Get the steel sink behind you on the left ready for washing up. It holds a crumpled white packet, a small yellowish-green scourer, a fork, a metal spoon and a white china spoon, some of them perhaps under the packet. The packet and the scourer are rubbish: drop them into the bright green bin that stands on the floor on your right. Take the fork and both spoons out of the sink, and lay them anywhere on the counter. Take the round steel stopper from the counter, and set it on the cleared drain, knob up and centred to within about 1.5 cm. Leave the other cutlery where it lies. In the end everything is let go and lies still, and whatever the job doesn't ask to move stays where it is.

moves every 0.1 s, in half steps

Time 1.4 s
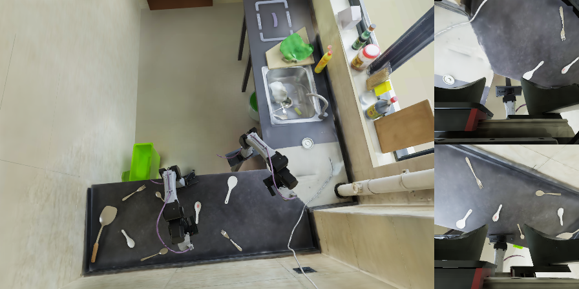C576 R456829214519587453408499462087 L580830272518588456408499461087

L515506514499492497500
L528514529499484497500
L545522549498474495500
L550524562496468494500
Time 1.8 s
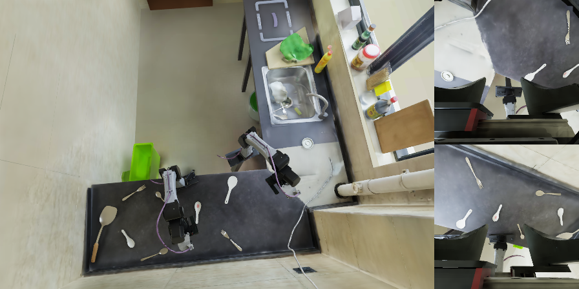C576 R456829214519587453408499462087 L585833277523588458412500452087

L543518559497470492500
L539520561497470492500
L542522565497470492500
L543524568499468493500
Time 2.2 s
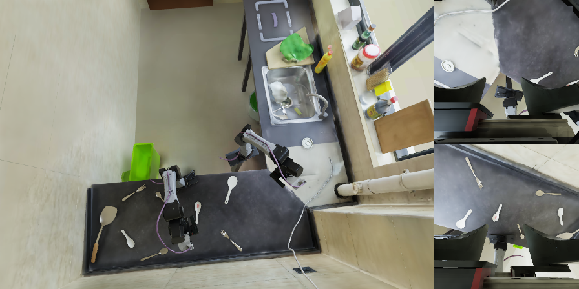C576 R456829214519587453408499462087 L593837287533586461422501437087

L540524568501468494500
L538526572501468494500
L536526571501470494500
L533524574501470494500
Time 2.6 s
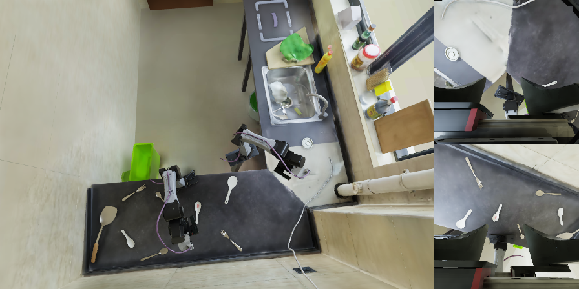C576 R456829214519587453408499462087 L600841298542585468436503423087

L531524578502470492500
L528524576501472494500
L525526577503472495500
L524526578503472495500
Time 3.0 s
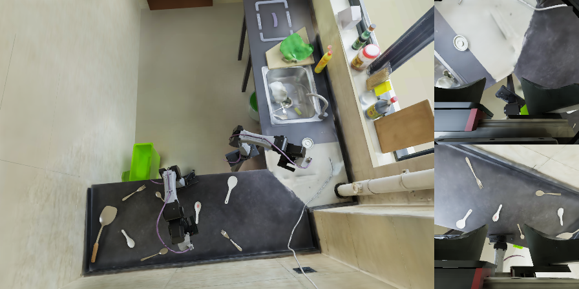C576 R456829214519587453408499462087 L605845311550584477452505412087

L521526579503472495500
L517526579503472495500
L514526580503470495500
L513526578503472495500
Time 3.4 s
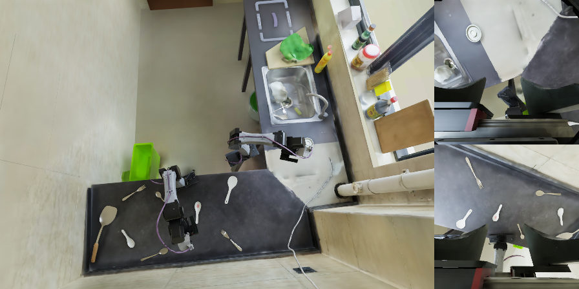C576 R456829214519587453408499462087 L609849325555583488470506405087

L511526579502472496500
L509528582502472496500
L506526579500472496500
L504528578500472496500
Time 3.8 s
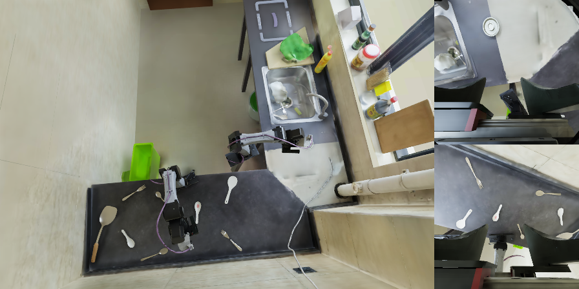C576 R456829214519587453408499462087 L611853339558581500489508401087

L503528575501472494500
L502528572500474496500
L500528573500472496500
L500530578500472496500
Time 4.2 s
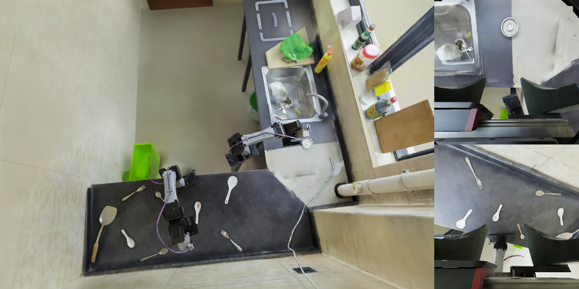C576 R456829214519587453408499462087 L612856353561579511507509401087

L500534578497472496500
L497538579496472498500
L498538577496472498500
L496538576496472498500
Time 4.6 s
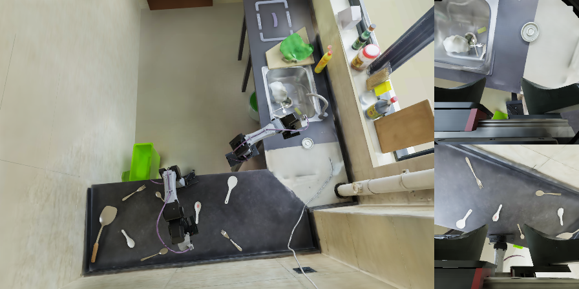C576 R456829214519587453408499462087 L613861367560577523525510404087

L497530547496482500500
L494530548495480497500
L495530560495476496500
L492536576495470496500
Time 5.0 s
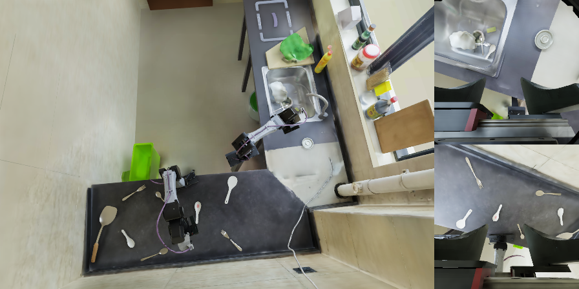C576 R456829214519587453408499462087 L613863378558575531537509408087

L492534549494478499500
L489534550495478497500
L492532563496474494500
L488538579496468494500
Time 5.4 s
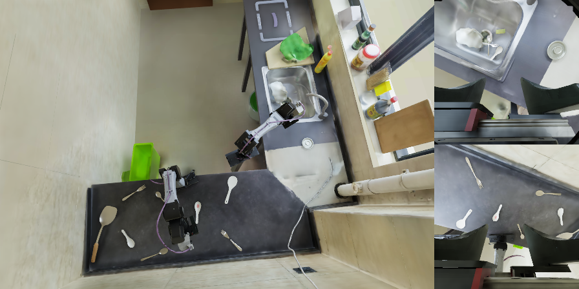C576 R456829214519587453408499462087 L612867389557573538549507413087

L488536552494476499500
L486534551494476499500
L489530564495474496500
L487532581496468494500
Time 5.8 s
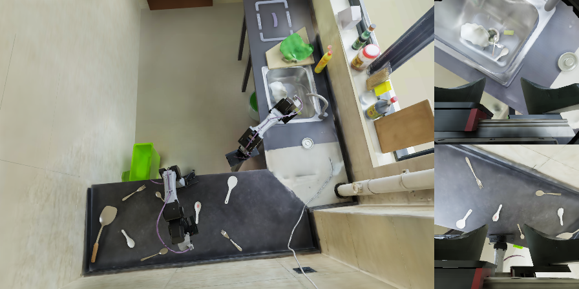C576 R456829214519587453408499462087 L611872399553573543560504420087

L489526559498476495500
L493516555501478494500
L497508552502480492500
L494512553500478496500
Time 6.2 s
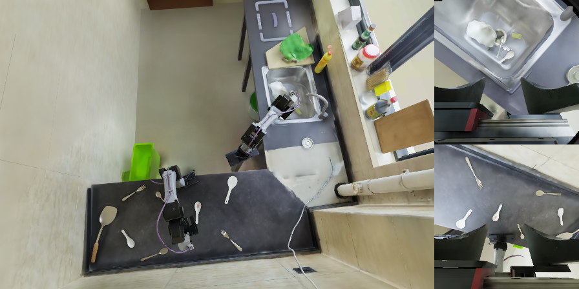C576 R456829214519587453408499462087 L610877407549572548568502427087

L494508548500480496500
L500496542503484495500
L501490538504486493500
L502490537504488493500
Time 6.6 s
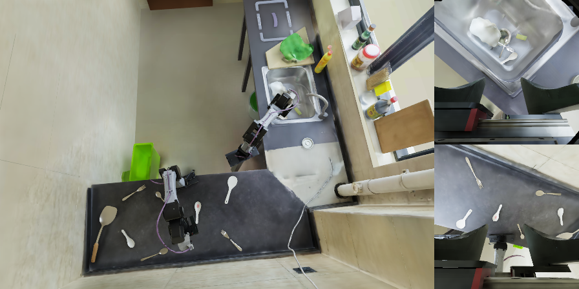C576 R456829214519587453408499462087 L609879412546573551573501432087

L501492534505490494500
L501492534504490495500
L500492531504490495500
L501494534503490495500
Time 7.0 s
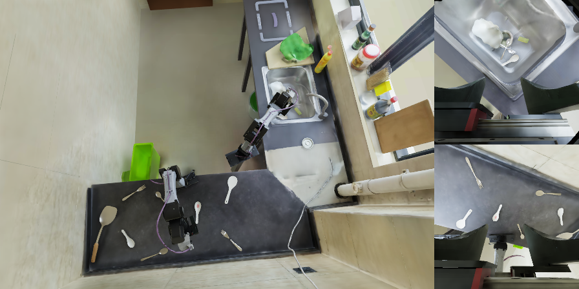C576 R456829214519587453408499462087 L609880415546572553575501434087

L501492530503490495500
L502490523504492497500
L503486517504494497500
L503486517504496495500
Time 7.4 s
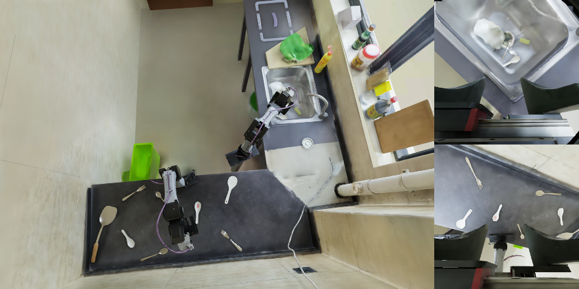C576 R456829214519587453408499462087 L609880416545572554577500436087

L504486515504496495500
L503488512
L501490512
L500494509
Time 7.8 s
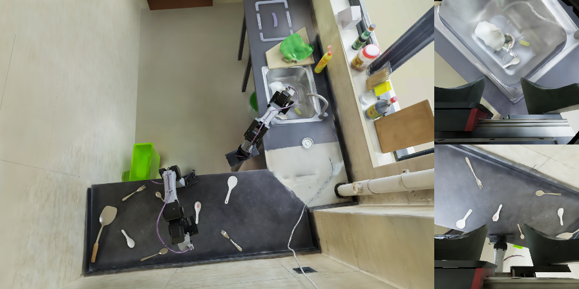C576 R456829214519587453408499462087 L609879417545570555577500437087

L499496506
hold
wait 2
L504490506497506501500
L505482512495512502500
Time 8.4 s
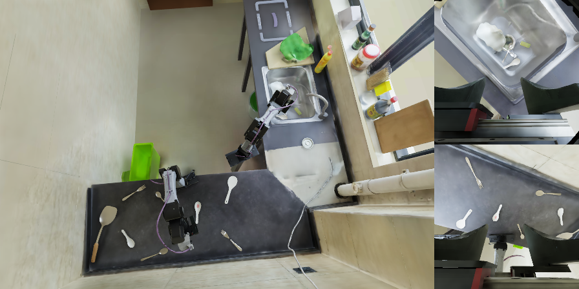C576 R456829214519587454408499462087 L609878419544571555578500438087

L513494520488526503500
L520514523483538503500
L526538524479548501500
L531550519478554500500
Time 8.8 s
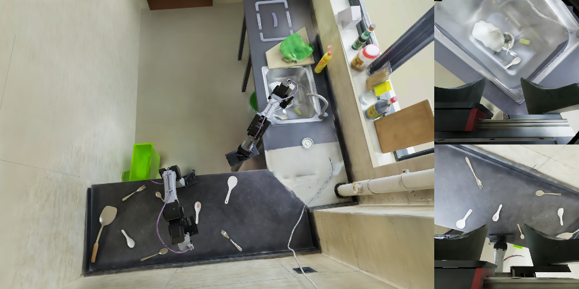C576 R456829214519587454408499462087 L610880426548577543570496429087

L540556519479558498486
L545556522480560495486
L548560519483560494480
L548564517484558492488
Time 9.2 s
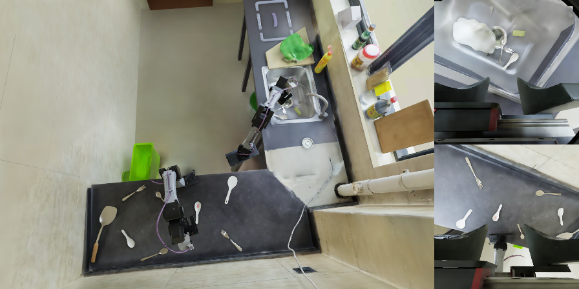C576 R456829214519587454408499462087 L615892432554582520552486416065

L540546509491548491493
L536552504495546493487
L533558501495548497487
L527552500495542497493
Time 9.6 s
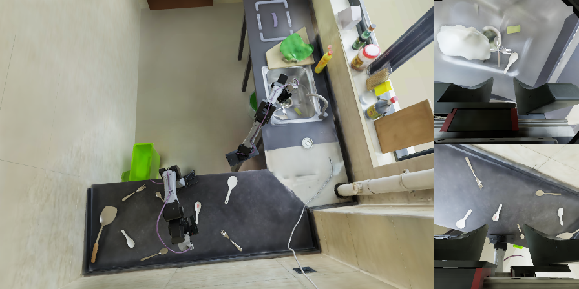C576 R456829214519587454408499462087 L619901435555583505535482408050

L525568490496542503488
L525572485500544509488
L523556485501538507493
L522560473504536515500
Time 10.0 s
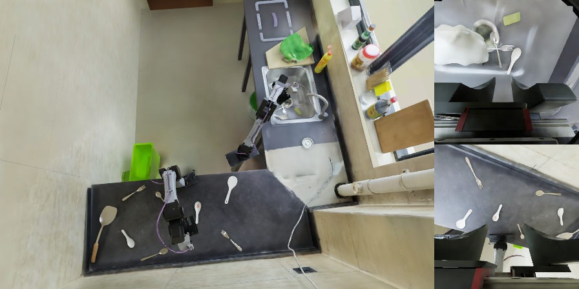C576 R456829214519587454408499462087 L620912436551586495522482404038

L525562463507536526500
L524564456509532536500
L518568449510530543500
L509568449513524546500
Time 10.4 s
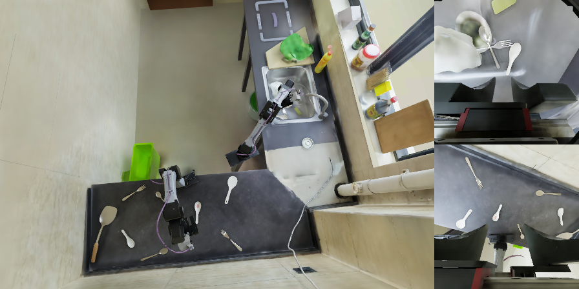C576 R456829214519587454408499462087 L624921430534594493510489401038

L502566454515522547500
L497562461513518542500
L494558466509514536500
L493550472507512530500
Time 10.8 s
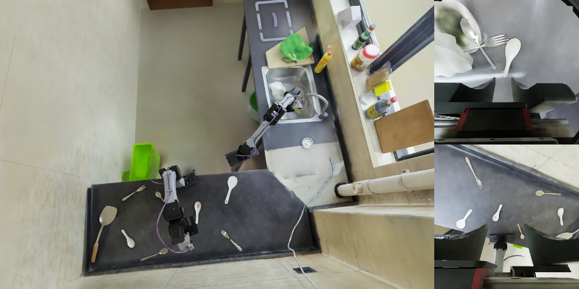C576 R456829214519587454408499462087 L624930425514599497504497400038

L494536479505508522500
L496530480504506515500
L500526482502506510500
L501528480498506508500
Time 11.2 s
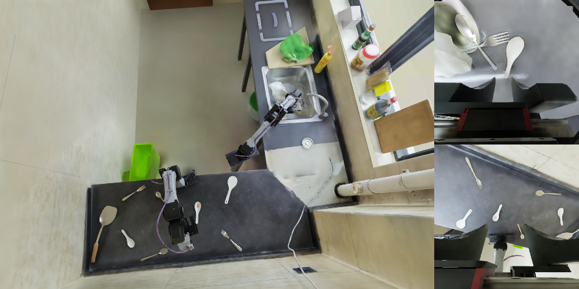C576 R456829214519587454408499462087 L624933425508600502502501400038

L497534474496506509500
L500536473496506509500
L503532475496506507500
L505528476497506505500
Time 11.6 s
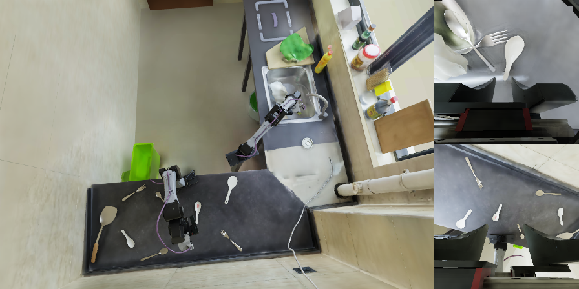C576 R456829214519587454408499462087 L623937424505600501501501400038

L506522478496504503500
L504516478496504503500
L502516477496504505500
L501516476496504505500
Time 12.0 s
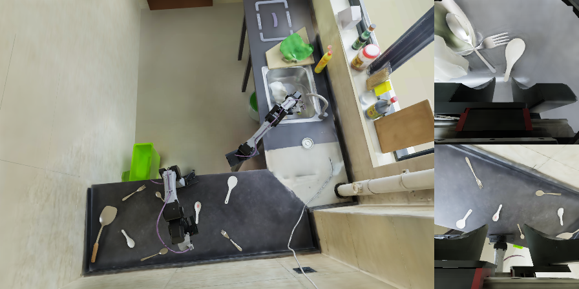C576 R456829214519587454408499462087 L624937425505600502501502400038

L501516476494504504500
L502516474494504504500
L500516478494504504500
L498512481494502504500
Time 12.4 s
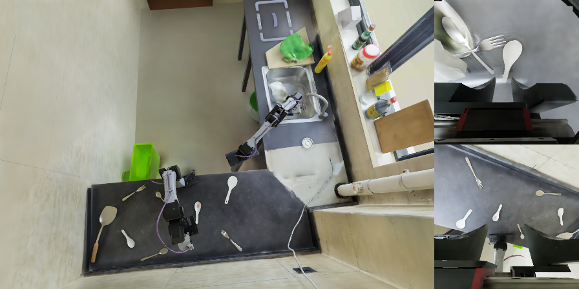C576 R456829214519587454408499462087 L625938423504600502499502400038

L495508487
L495504493
hold
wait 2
L497512496
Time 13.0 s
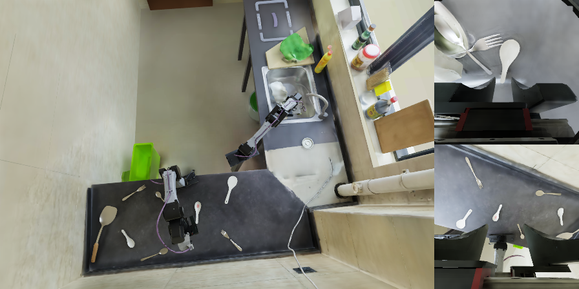C576 R456829214519587454408499462087 L624939422503600500499500400038

L495524496
L493536496
L493542496
L491540496
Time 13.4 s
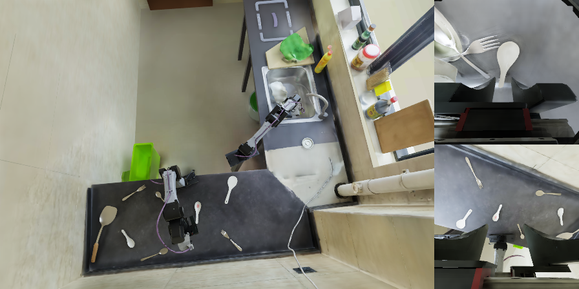C576 R456829214519587454408499462087 L623944421503600500499500400038

L490536497
L495526502
L498520504
L500518504
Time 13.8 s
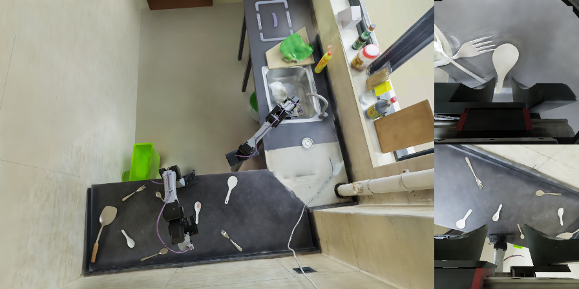C576 R456829214519587454408499462087 L622949420502600499499499400038

L501516507
L501512507
L503506508
L505502509504500497461
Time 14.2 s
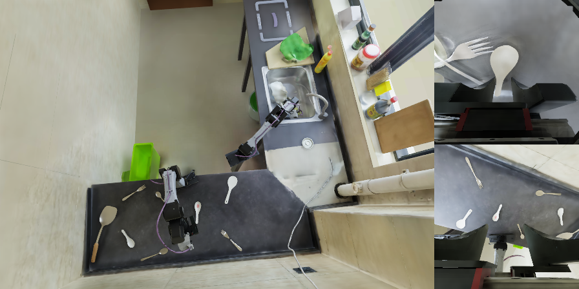C576 R456829214519587454408499462087 L622950419502600499499499400028

L505500509504500497461
L503500508502500496482
L501500507502500496483
L501500507501500498483
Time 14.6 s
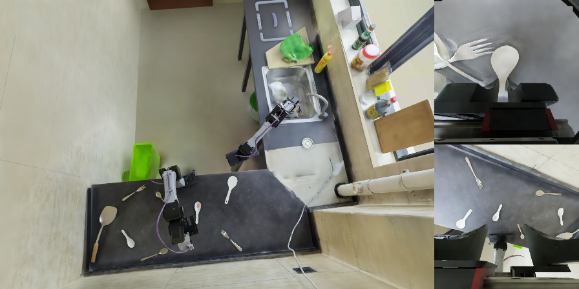C576 R456829214519587454408499462087 L622951420503600499499499400017

L501490503
L501482503
L501464503
L501444503
L504418506
L510392512504500495490
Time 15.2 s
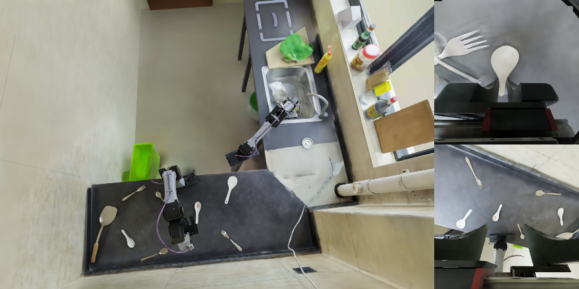C576 R456829214519587454408499462087 L620949417499600495499495400017

L518398522509500491490
L523418527512500490490
L517442520508500493490
L510460512507500495490
